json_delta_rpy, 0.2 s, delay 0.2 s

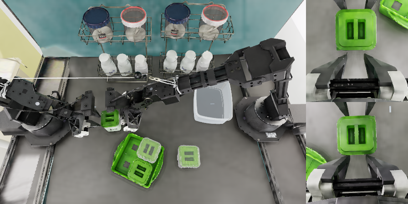R -6 131 64, -6 58 -82, 99 10 -1, 30. L -13 226 64, 7 -52 -85, -100 -9 -3, 33. Camera -258 -1 701, 45 0 -89, -2 -100 -1

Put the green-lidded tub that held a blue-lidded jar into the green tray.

{"right": {"position": {"x": -0.1, "y": 3.1, "z": 4.8}, "rotation": {"roll": 0.9, "pitch": -0.1, "yaw": 0.1}, "grip": 0.46}, "left": {"position": {"x": -1.1, "y": -2.7, "z": 2.7}, "rotation": {"roll": -0.6, "pitch": 0.1, "yaw": -0.1}, "grip": 0.51}}
